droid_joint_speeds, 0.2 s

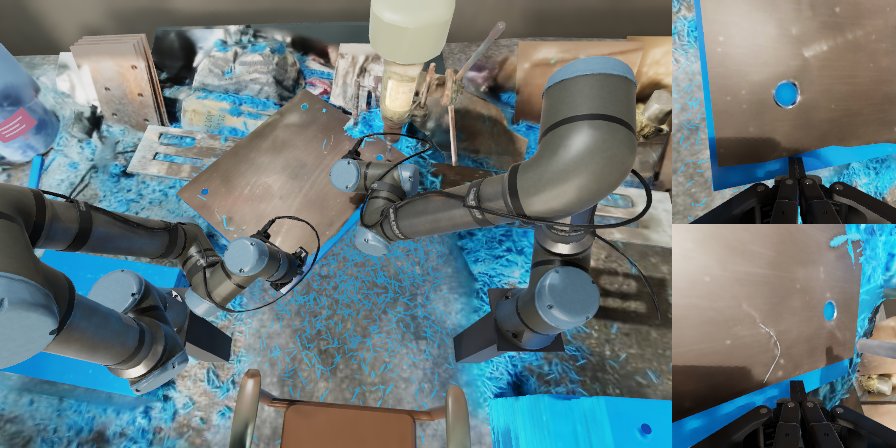R joints -18 -112 -117 -60 56 29, 404 -141 33, 47 -41 -78, 59 -51 63, 1. L joints -144 -90 -152 -9 92 -102, 120 110 30, 25 -23 -94, 70 -62 34, 1. Camera -228 -15 1005, 45 2 -89, 1 -100 -2

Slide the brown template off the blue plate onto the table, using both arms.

[0.00, 0.00, 0.01, -0.01, 0.00, 0.00, 1.00, 0.04, 0.02, -0.02, 0.00, -0.01, 0.03, 1.00]
